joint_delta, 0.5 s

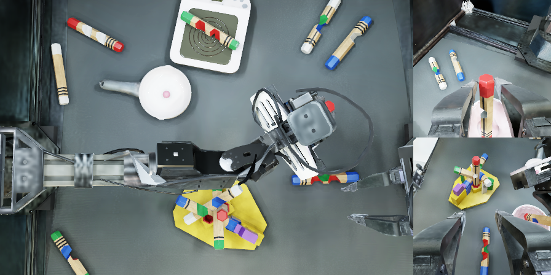R joints 12 -52 53 -7 33 8, -51 -193 254, -12 82 -56, 99 15 2, 35. L joints 1 26 -10 63 31 -74, 98 -164 214, 46 -76 -46, -86 -51 -2, 19. Camera 7 -5 863, 7 6 -100, 0 -100 -6

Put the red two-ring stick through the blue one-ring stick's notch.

R728651396090704832501 L543390583339392514481
